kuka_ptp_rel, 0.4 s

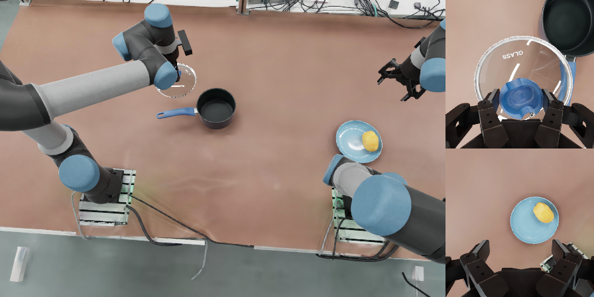R joints -203 -117 116 -88 -90 18, 324 -520 325, -2 0 -100, -66 -75 1, 85. L joints -227 -86 109 -113 -90 20, 433 256 209, 0 0 -100, -92 -39 0, 57. Camera -204 29 1124, 34 1 -94, 6 -100 0

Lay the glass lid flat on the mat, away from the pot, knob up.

L: PTP_REL {A1 9.36, A2 4.32, A3 9.23, A4 -13.57, A5 0.00, A6 9.36}
L: GRIP(16.5)
